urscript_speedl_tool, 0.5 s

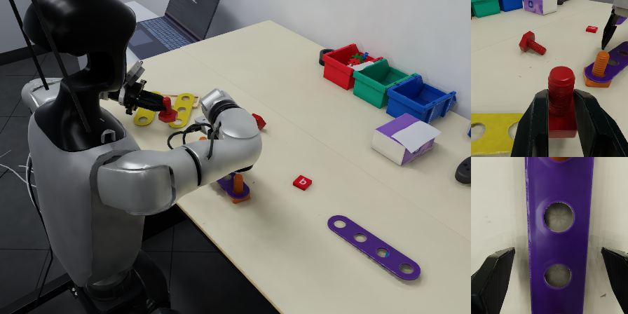R -33 679 804, -10 96 24, 85 -4 52, 71. L -178 623 977, 96 22 -18, -18 -1 -98, 20. Camera 708, 0 63 78, 100 0 0

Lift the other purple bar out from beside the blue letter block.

speedl(in_tool([0.004, 0.010, -0.061, 0.00, 0.02, 0.04]), a=5) # right
rq_move(36) # right
speedl(in_tool([0.029, 0.021, 0.139, -0.21, 0.05, -0.01]), a=5) # left
rq_move(255) # left
